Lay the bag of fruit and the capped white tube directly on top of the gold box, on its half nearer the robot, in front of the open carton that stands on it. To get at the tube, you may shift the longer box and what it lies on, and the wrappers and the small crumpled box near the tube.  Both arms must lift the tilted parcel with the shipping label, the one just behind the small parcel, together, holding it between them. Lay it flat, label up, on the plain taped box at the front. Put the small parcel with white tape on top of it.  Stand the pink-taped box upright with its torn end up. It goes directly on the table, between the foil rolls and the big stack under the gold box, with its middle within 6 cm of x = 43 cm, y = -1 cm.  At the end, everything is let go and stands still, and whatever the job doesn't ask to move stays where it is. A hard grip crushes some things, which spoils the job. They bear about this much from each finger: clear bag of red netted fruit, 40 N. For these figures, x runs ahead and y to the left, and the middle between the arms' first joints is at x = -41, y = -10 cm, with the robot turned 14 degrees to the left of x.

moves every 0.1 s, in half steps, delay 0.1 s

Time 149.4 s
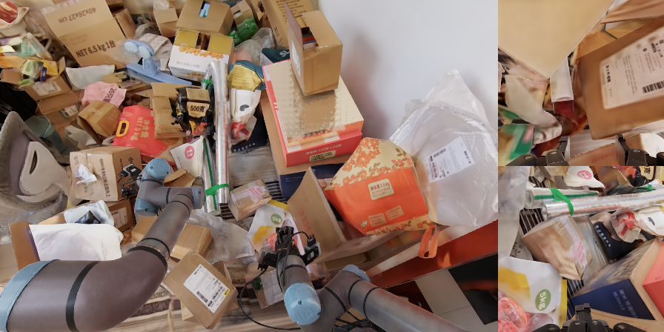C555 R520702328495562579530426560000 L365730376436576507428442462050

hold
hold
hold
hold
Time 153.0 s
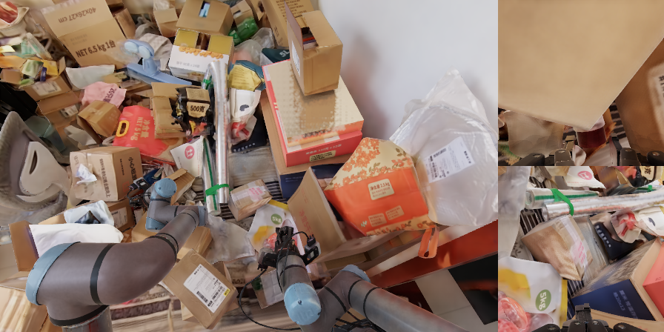C555 R520702328495562579529426560000 L363752375433574513427439470038

L496502507
L494504507
L495504505
L495504505
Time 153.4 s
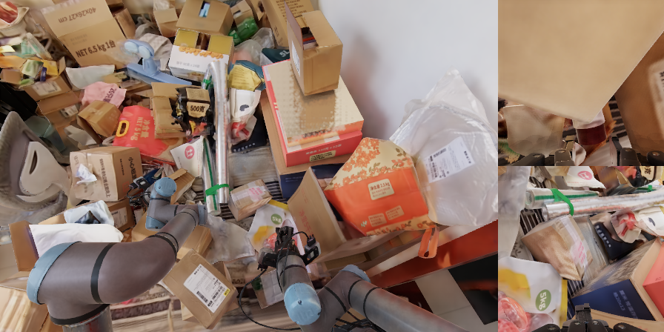C555 R520702328495562579529426560000 L362752376433574513427439470038

L495504505
L497504505
L495504503
L495504503
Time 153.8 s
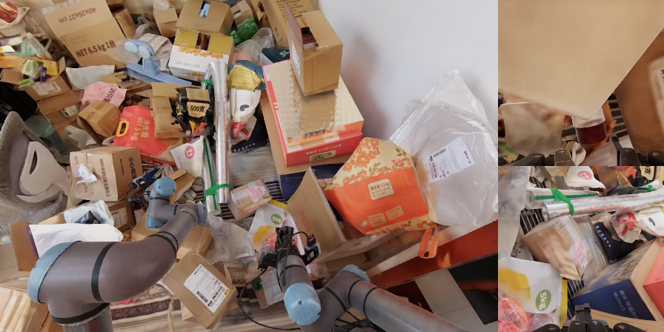C555 R520702328495562579529426560000 L362752377433574513427439470038

L496506501
L496506501
L496506501
L496506501
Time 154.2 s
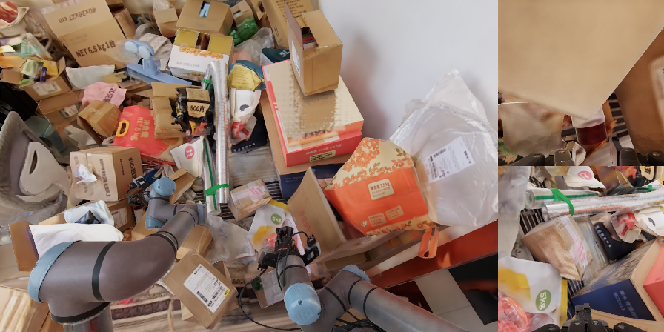C555 R520702328495562579529426560000 L361753377433574513427439470038

L494506501
L494508501
L496506501
L496506501
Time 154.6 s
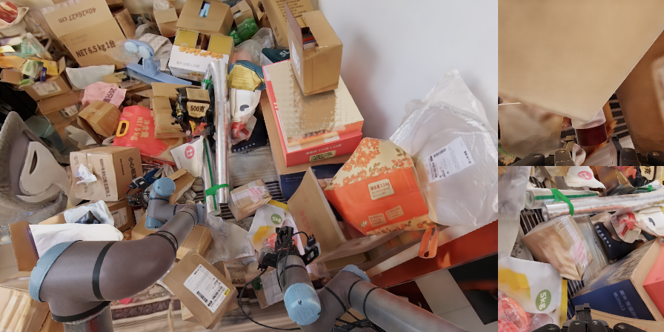C555 R520702328495562579529426560000 L361754377433574513427439470038

L496506501
L494506501
L494506501
L496504501
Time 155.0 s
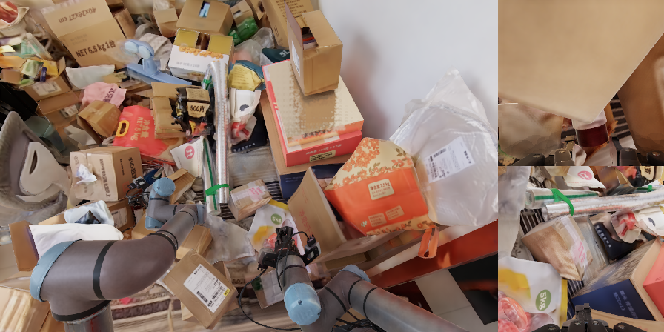C555 R520702328495562579529426560000 L360754377434574513427439470038

L496504499
L496502499
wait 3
L498502500500500500462
L498502500500500500462
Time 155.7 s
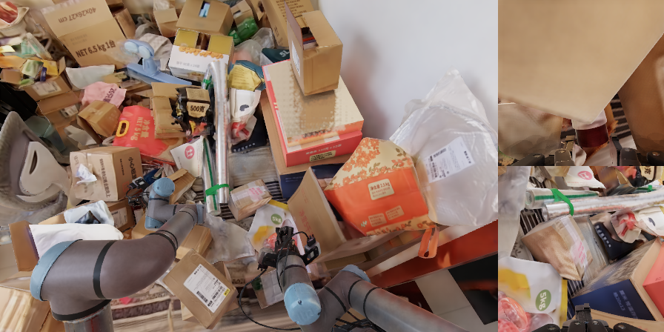C555 R520702328495562579529426560000 L360754378434574513427439470038

L498502500500500500462
hold
L500502500500500502467
L500502500500500502467
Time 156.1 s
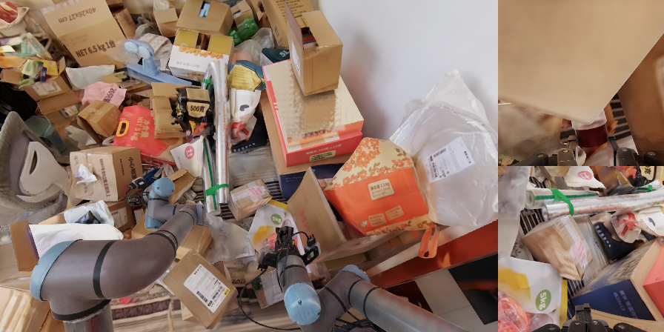C555 R520702328495562579529426560000 L360755378433574513427439470033

L500502500500500502467
L500500500
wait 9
L504496501505506495490
L506492501510510492490
L516478510520522484490
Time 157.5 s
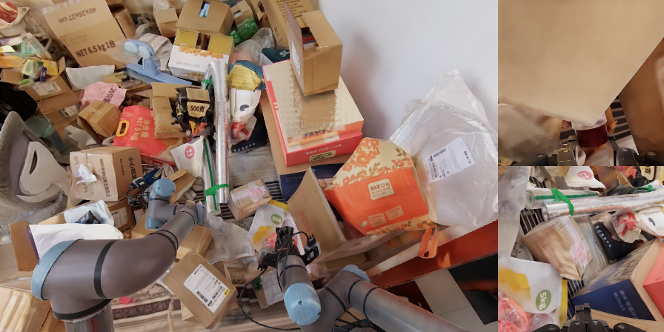C555 R520702328495562579529426560000 L360755378433573514427439471033

L525462518527532477490
L533438530530536476490
L539420539531540478490
L535402544526536483490
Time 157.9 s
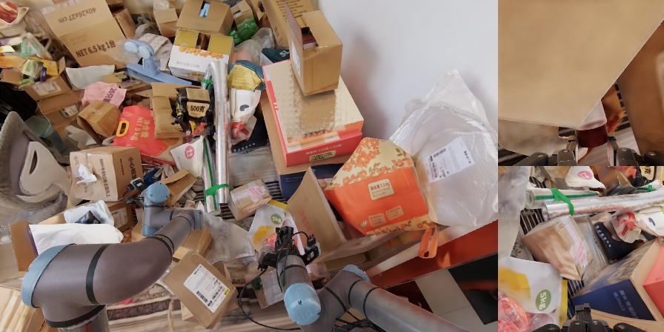C555 R520702328495562579529426560000 L363752379441576527419447474033

L531390546519532490490
L518380539506522499490
L506374530496516509490
L500390508479502522490
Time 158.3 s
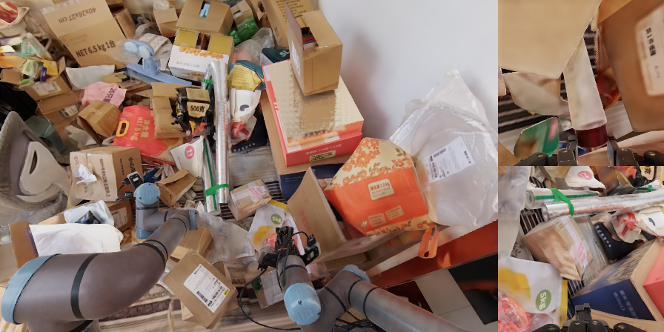C555 R520702328495562579529426560000 L366738385450576540414453482033

L499408487466494534490
L515402489465502527490
L531392497470514516490
L573378512474532505490
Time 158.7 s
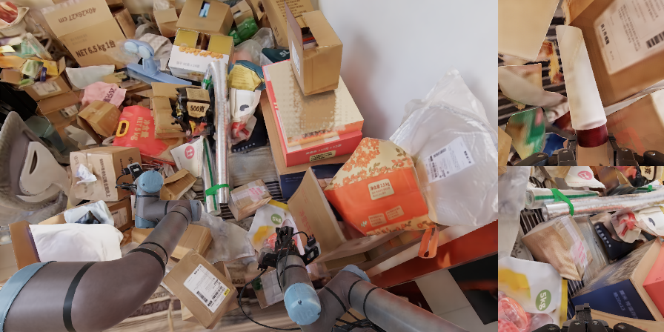C555 R520702328495562579529426560000 L366728384442575532419443487033

L611370524477546495490
L649374532479554491490
L676380536480556490490
L692390537484558490490
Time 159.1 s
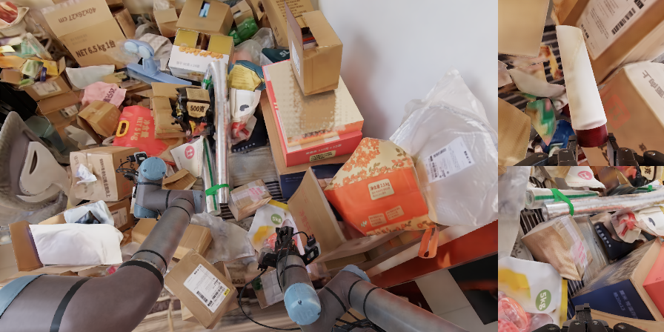C555 R520702328495562579529426560000 L380713387448579533419443510033

L702398539486556491490
L709404539488556491490
L710408539490556492490
L713410538491556492490
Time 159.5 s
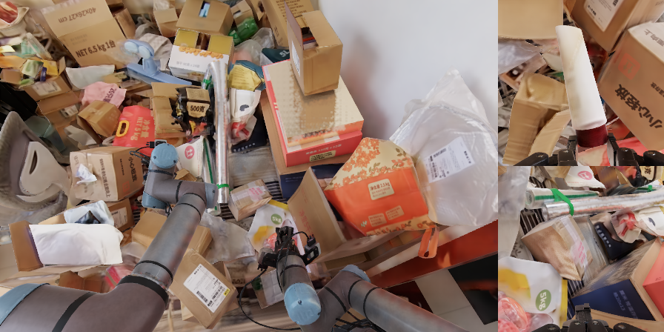C555 R520702328495562579529426560000 L401703392458583538421447529033

L713412538493554494490
L715412538493554494490
L715412538495554495490
L715410538497554497490
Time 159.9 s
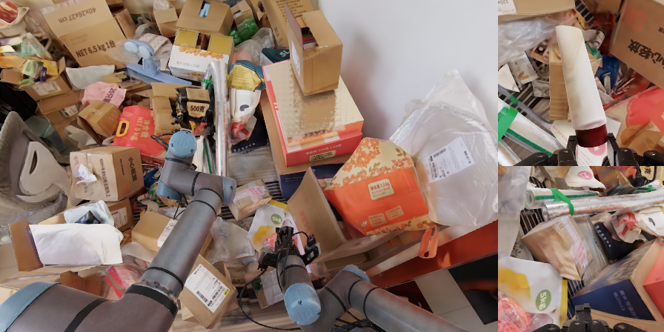C555 R520702328495562579529426560000 L430692397471585543430450551033

L715410538497554497490
L713410538498554498490
L713414538500556498490
L713416538500556498490
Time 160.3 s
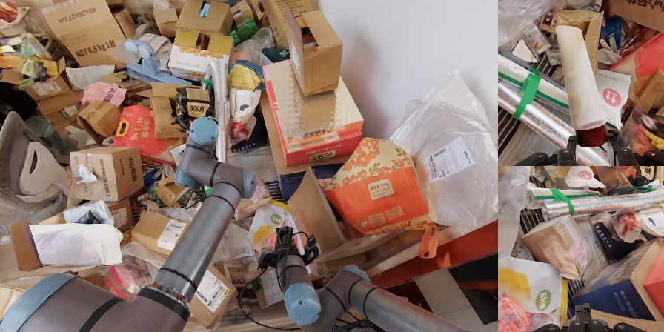C555 R520702328495562579529426560000 L455681402482586548442452566033

L713416538502556498490
L715414538504558499490
L715414538504558499490
L715416538506560499490
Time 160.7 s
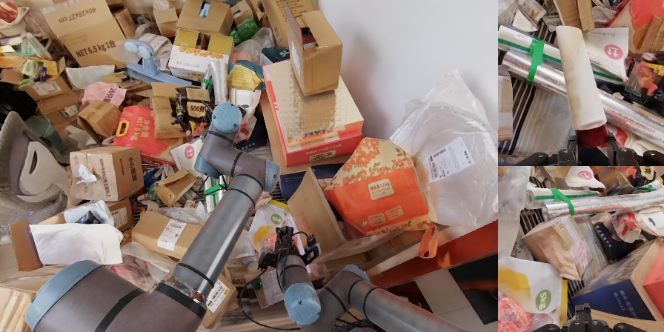C555 R520702328495562579529426560000 L477672406493586551457451576033

L715416538509562498490
L715418538511564498490
L713418538513566499490
L707424536515566499490
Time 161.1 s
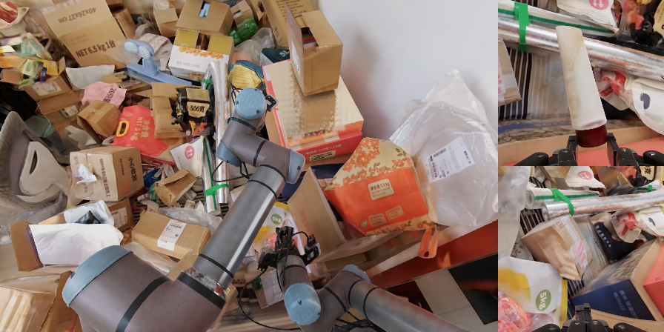C555 R520702328495562579529426560000 L506661412508584554479448583033

L699428535516566499490
L696434532521570498490
L694440531523574499490
L684456529529582496490
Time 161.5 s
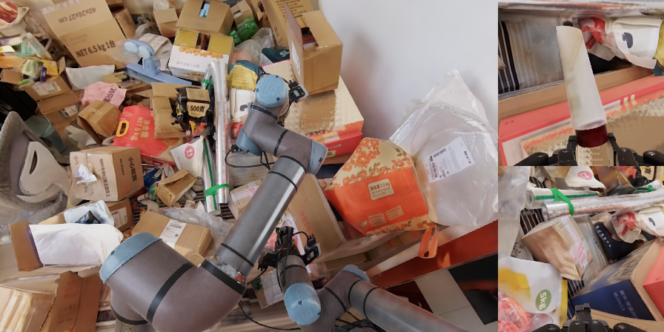C555 R520702328495562579529426560000 L527653416522581555500444583033

L672470527536590495490
L633488520534582495490
L597502515532570495490
L559506509523548497490
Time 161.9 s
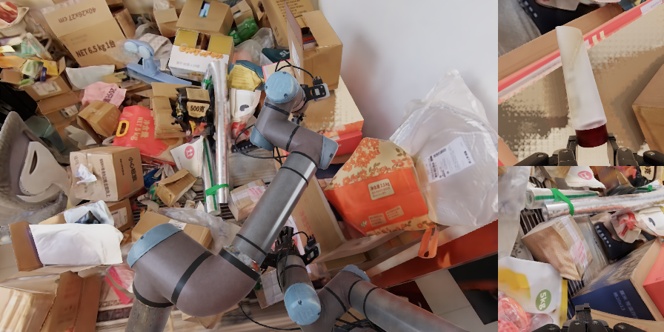C555 R520702328495562579529426560000 L548650419542573553526434570033

L529506506517530498490
L514504503509516498490
L506504501504508499490
hold
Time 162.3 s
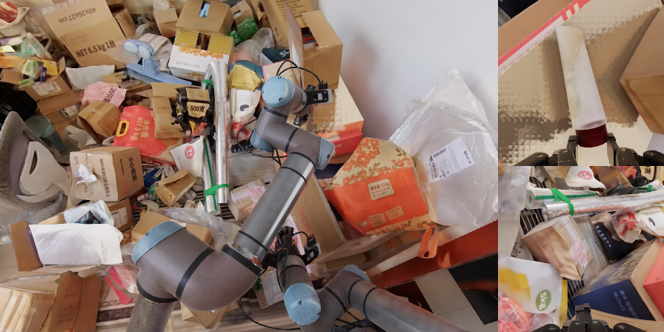C555 R520702328495562579529426560000 L553650420551568552535428560033

hold
hold
hold
hold
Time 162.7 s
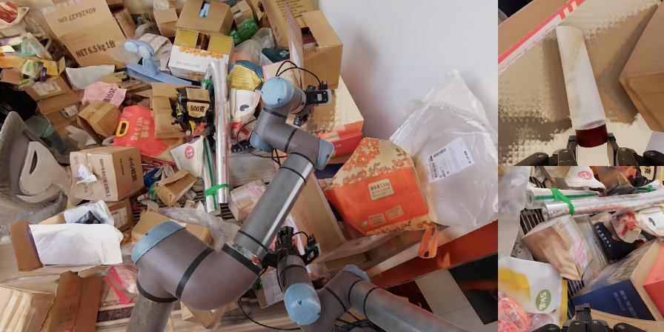C555 R520702328495562579529426560000 L554650420552568551536428559033

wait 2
L500502500
L500504500
L500506500
L502508500
L502506500
L502506500
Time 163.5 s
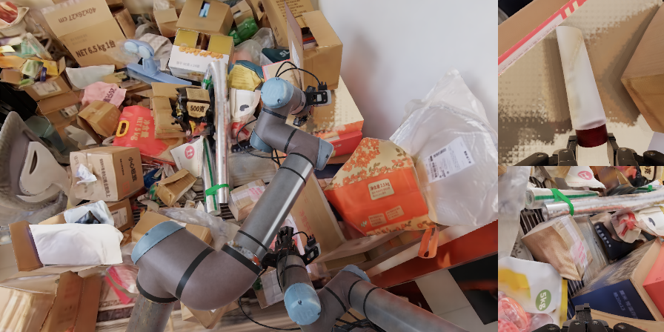C555 R520702328495562579529426560000 L553651420552568551536428559033

L502506500
L502508500
L502508500
L502506500
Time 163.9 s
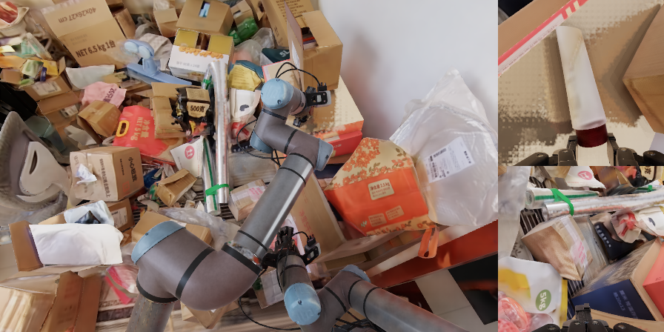C555 R520702328495562579529426560000 L553652420552568551536428559033

L504506499
L504506499
L504508499
L504508499
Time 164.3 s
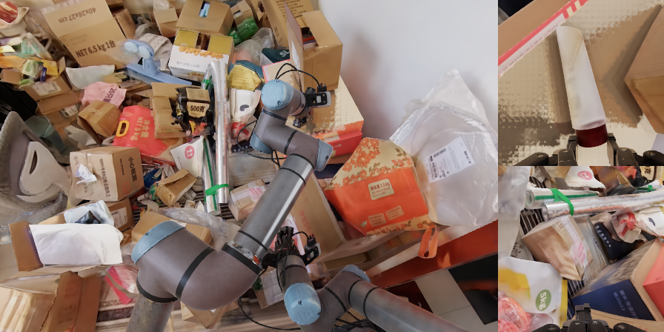C555 R520702328495562579529426560000 L553653420552568551535428559033

L504506499
L504506499
L504506499
L504508499
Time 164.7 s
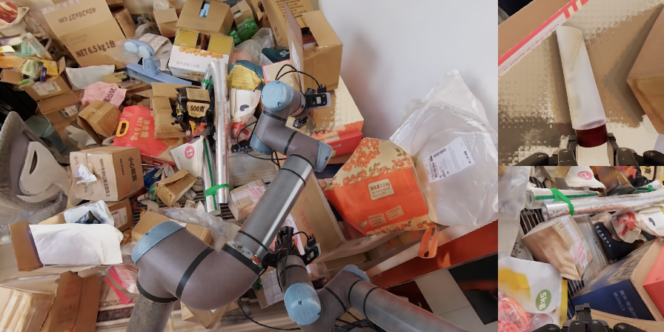C555 R520702328495562579529426560000 L554653420552568551535428559033

L504508499
L504508499
L504508499
L504508499
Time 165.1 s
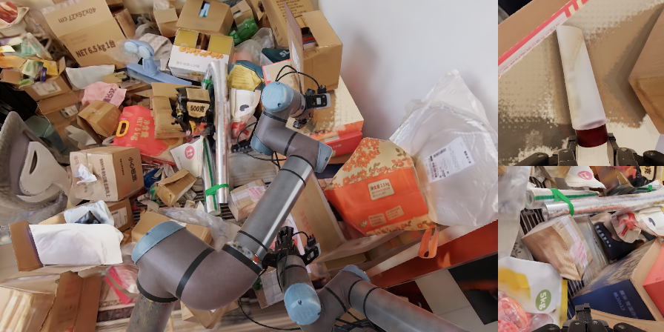C555 R520702328495562579529426560000 L554654421552568552535428559033

L500500500
hold
hold
hold
hold
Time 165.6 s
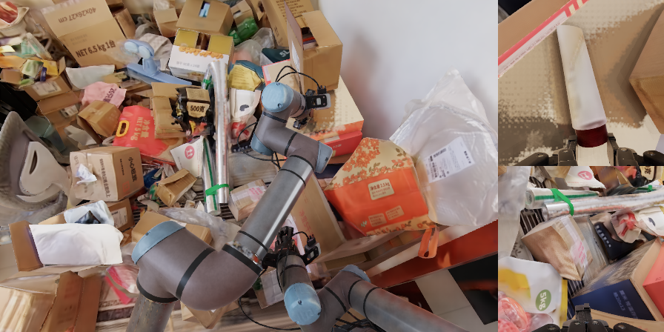C555 R520702328495562579529426560000 L554654421552568552535428559033

hold
L500500500500500500516
L500500500500500500516
L500500500500500500516
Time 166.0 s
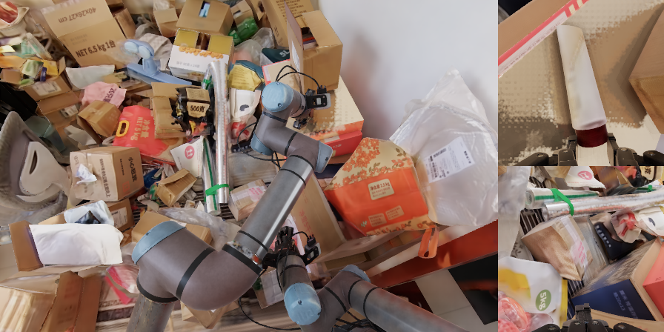C555 R520702328495562579529426560000 L554654420552568551536428559033

L500500500500500500516
L500500500500500500514
hold
hold
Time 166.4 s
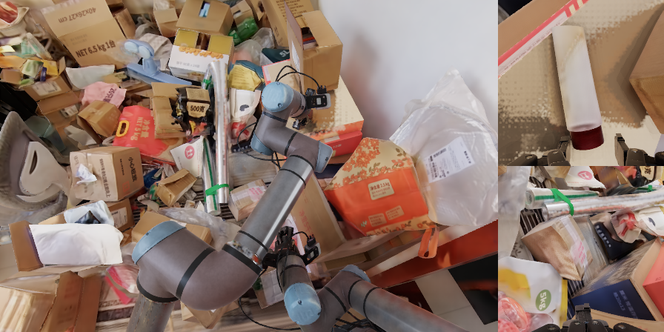C555 R520702328495562579529426560000 L554654420552568551536428559049

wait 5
L495492495
L490482490
L480468479
L469450471
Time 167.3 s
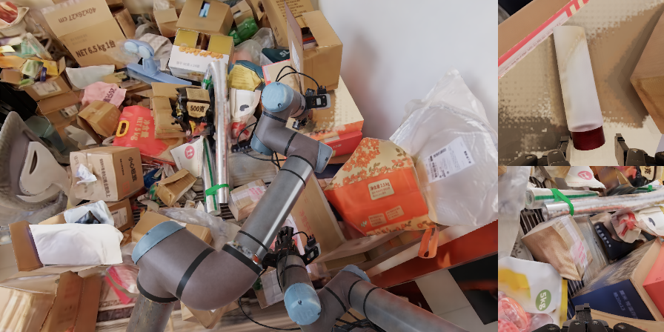C555 R520702328495562579529426560000 L553654420552568551536428560049

L461432463
L454422457
L457426460
L461434465
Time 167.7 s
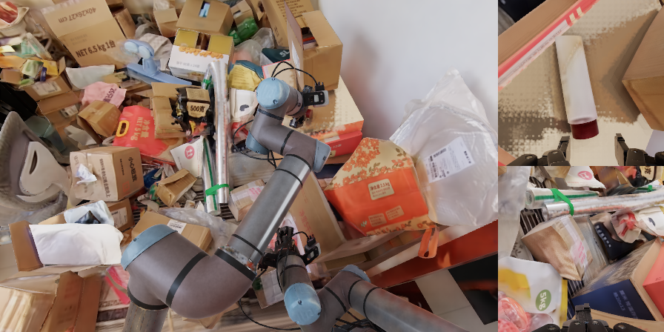C555 R520702328495562579529426560000 L550648417552568551536428560049

L473452474
L481468482
L490480490
L493488492
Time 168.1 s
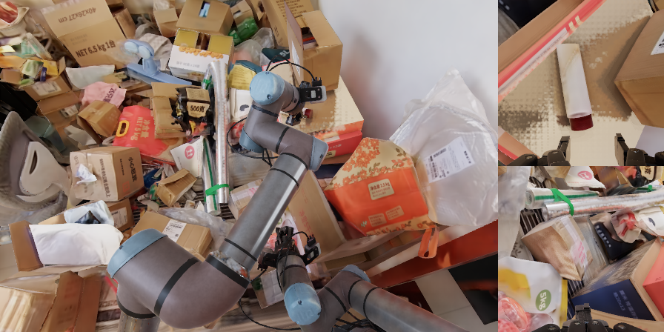C555 R520702328495562579529426560000 L546641413552568551536428560049

L497492495
L498494498
L498494498
L498496498
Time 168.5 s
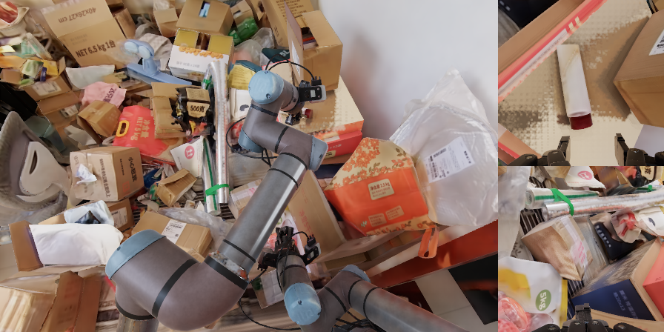C555 R520702328495562579529426560000 L546641413552568551536428559049

hold
hold
hold
hold
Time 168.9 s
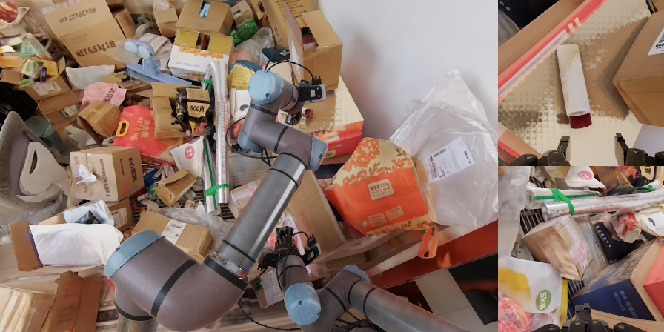C555 R520702328495562579529426560000 L545640413552568551536428560049

hold
R496506507500504500500 L488510497491492496500
R494512517500510500500 L475518493481486492500
R488526536500518502500 L447538482461470483500
R483538552499526504500 L420556473444456476500
R479556571499536506500 L395582467423436469493
R478570585497542505500 L377604461409420466493
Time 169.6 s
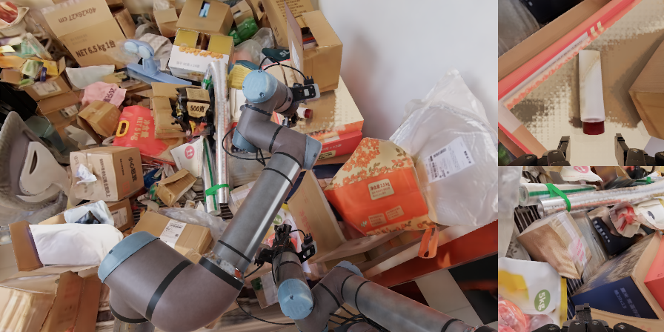C555 R519705331500562579534426558000 L540644411551572547525435572049

R480582594496546507500 L371622462398408468483
R485590599498548508500 L369634464396400469483
R490598602498548510500 L374646469395394475478
R494602603498548510500 L379656474394388481480
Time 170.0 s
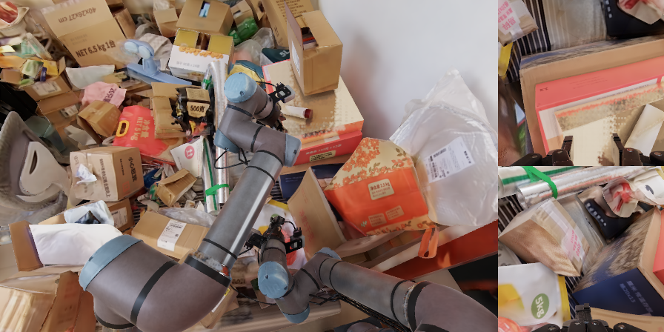C555 R516715343514563576548428551000 L523660406547583532482474595034

R498606606497548512500 L388668480396384488478
R502610607497548512500 L397682486397382494480
R504610605496546511500 L408686490400378501478
R506608604496546511500 L415690496403376506481
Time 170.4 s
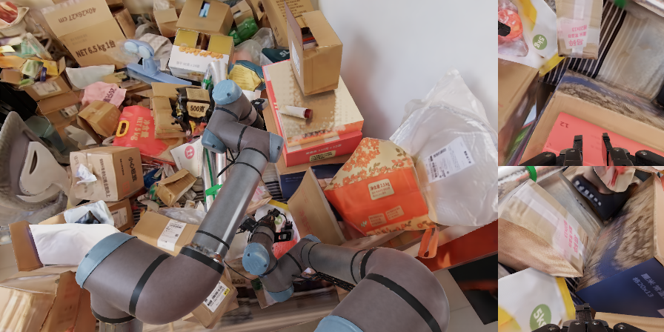C555 R516726354524565572559431542000 L511677403541590517443510582018

R507594592496538511500 L426698500407374515486
R506582579496534509500 L434702504410374519488
R504560556496524507500 L445706509412374528500
R504542540497516503500 L453710510415374533500
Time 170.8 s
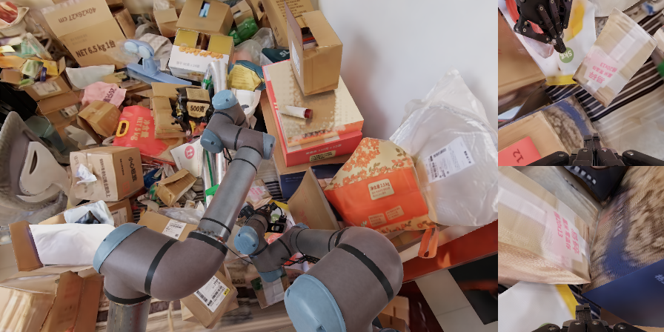C555 R516737366533567566568435533000 L502700403533595499411531534002

R503526523500510502500 L463698512425384537500
R501514513 L473684513432392539500
R501508506 L479650510448414534500
R502504502 L486620509459432528500
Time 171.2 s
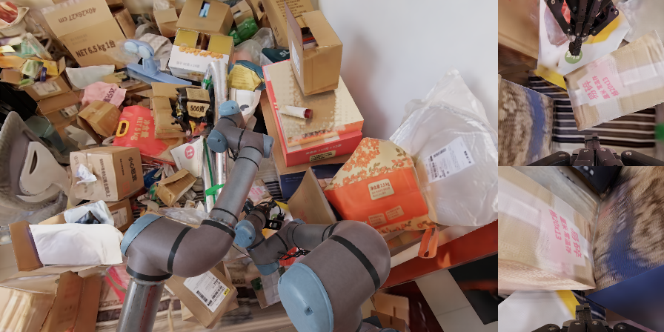C555 R516741369535568564571436529000 L497723404524595481404520478000

L491582504473456521500
L495552503485474513500
L498530502492486509500
L498518500495494503500
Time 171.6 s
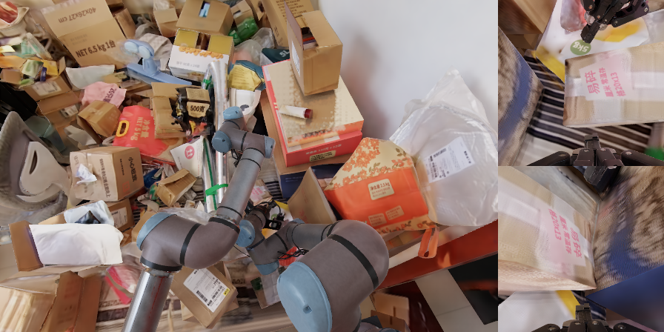C555 R517742369535568564571436529000 L496734405520594474411507456000

L500512500
L500510500
L500508500
L500504500
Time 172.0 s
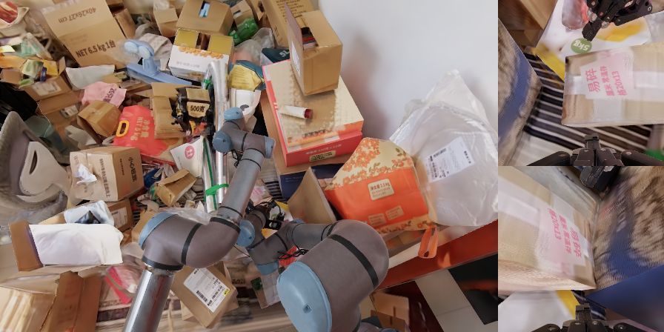C555 R517742369536568564571436529000 L496735405520594473411505454000

hold
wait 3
R499508504 L502512498502500502500
R500516508 L504524499
R501536516498502502500 L509552496501498504500
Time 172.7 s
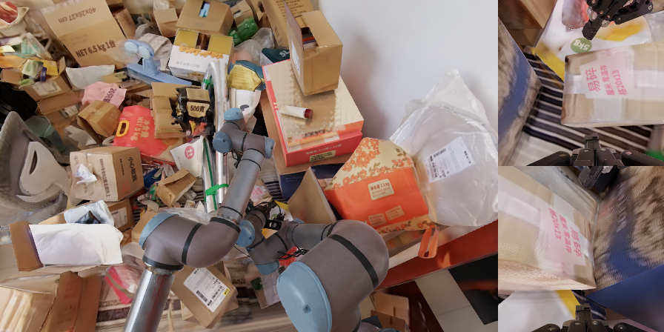C555 R517742369536568564571436529000 L496736405520594472411505454000

R503552523 L515570495501498506500
R502564527 L520588492502498509500
R503572531 L522602491502500509500
R500564529500502502500 L521600486500500508500
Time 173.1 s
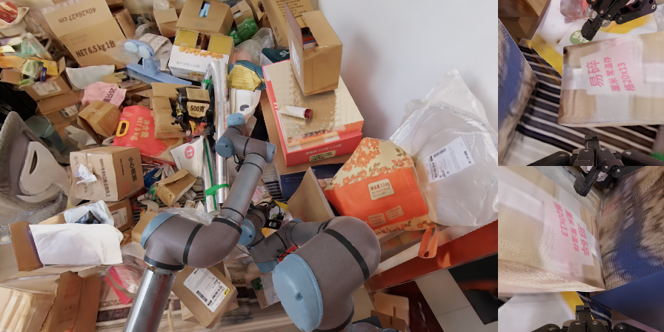C555 R517747372536569563571436529000 L497744405518595473412503453000

R498556528 L520594484501500506500
R495544523 L518572483
R494534519 L516554483
R495524513 L511536486
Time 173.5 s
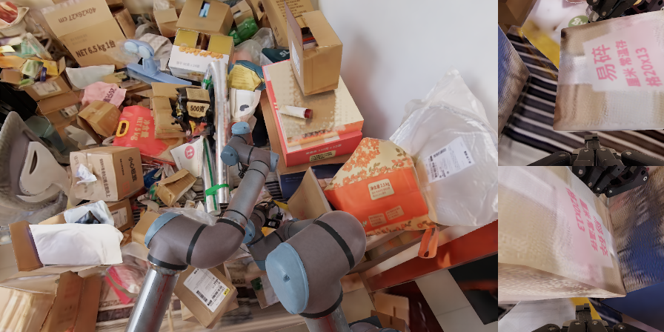C555 R517754375536569563572437529000 L499755403515595473412501453000

R496514509 L508520490
R499508506 L505508495
R499504504 L505498497
R500504502 L504494499
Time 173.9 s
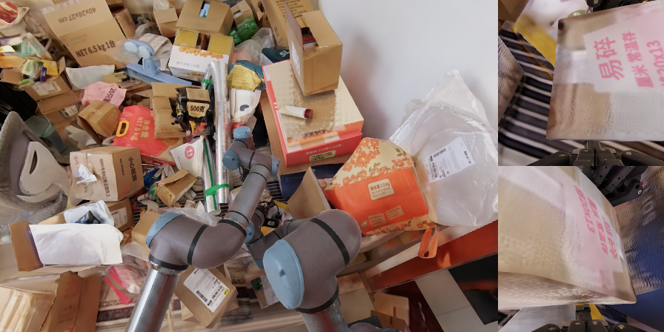C555 R516756376536569563572437529000 L500759402515595473412501453000

L504494501
L504494501
L502494500
L502496500
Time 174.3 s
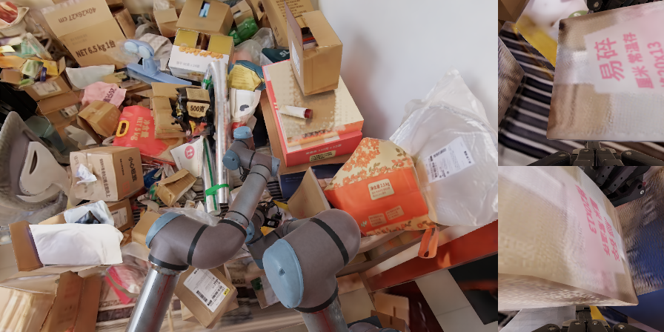C555 R516756376536569563572437529000 L500759401515595473412501453000

hold
hold
hold
hold
hold
R500498502
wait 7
R494500509 L504502489
R494500511 L507502487
R494500511 L506502489
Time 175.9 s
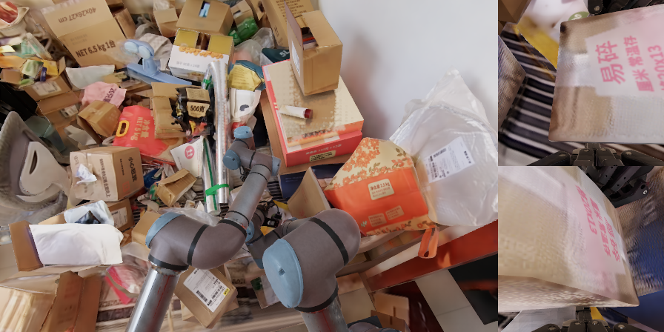C555 R516756377536569563572437529000 L500759401515595474412501453000

R496502507 L506498491
R497502505 L508496491
R497500503 L508496493
R498488502502498498500 L506484493
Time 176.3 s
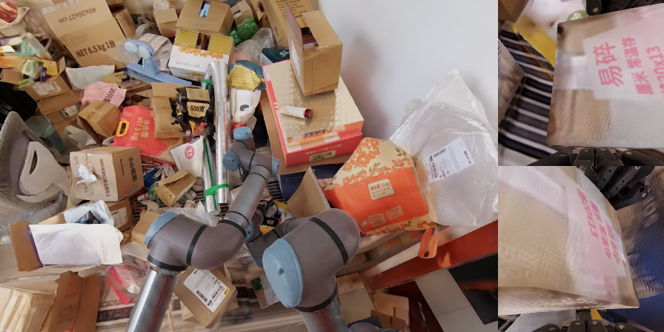C555 R516756377536569563572437529000 L500759401515596474412501453000

R498474500503496497500 L505472495497500495500
R498452500506494493500 L503450495496502491500
R498432498508490490500 L501432496495502487500
R497418497511488488500 L499418496495502485500
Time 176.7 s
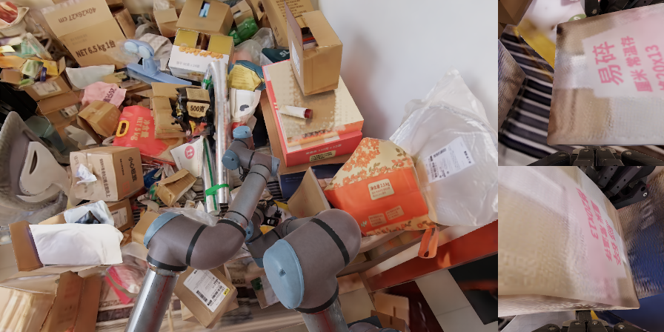C555 R516754377536568564570435529000 L500756401516595474412502453000

R497410497511486486500 L498408498496502483500
R496406499511486486500 L496404499496500483500
R494406499511486486500 L494402501496500483500
R492406500511486486500 L489402502498500483500
